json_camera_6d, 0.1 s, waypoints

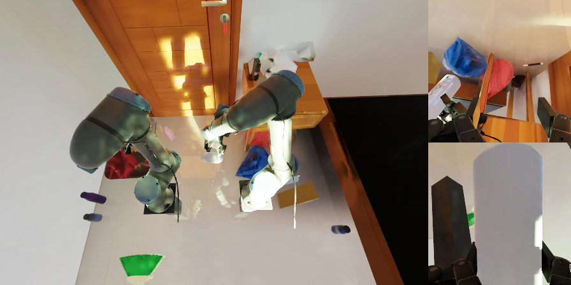R -9 91 1108, -20 96 20, 87 27 -41, 61. L -349 -7 1102, 75 7 66, -39 -76 52, 64. Camera 1429, -2 -46 -89
{"right": {"position": [-0.009, 0.091, 1.108], "rotation": [0.444, -0.090, 0.891, 0.873, 0.267, -0.408], "gripper": 0.061}, "left": {"position": [-0.349, -0.007, 1.102], "rotation": [-0.540, 0.642, 0.544, -0.387, -0.764, 0.516], "gripper": 0.064}}

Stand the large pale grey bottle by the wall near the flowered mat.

{"right": {"position": [-0.057, 0.077, 1.167], "rotation": [0.327, 0.083, 0.941, 0.901, 0.274, -0.337], "gripper": 0.022}, "left": {"position": [-0.301, -0.025, 1.088], "rotation": [-0.563, 0.506, 0.653, -0.188, -0.848, 0.495], "gripper": 0.064}}
